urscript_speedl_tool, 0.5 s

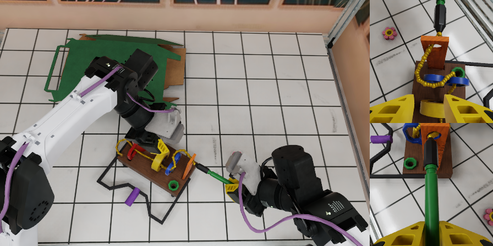R 141 704 190, -61 71 34, 50 1 86, 11. L -8 692 285, 59 75 -30, -46 0 -89, 28. Camera 859, 4 90 44, 100 -5 0

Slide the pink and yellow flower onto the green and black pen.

speedl(in_tool([0.027, 0.028, -0.047, 0.11, 0.00, -0.09]), a=5) # right
rq_move(255) # right
speedl(in_tool([0.092, -0.031, 0.062, 0.20, 0.07, -0.26]), a=5) # left
rq_move(178) # left
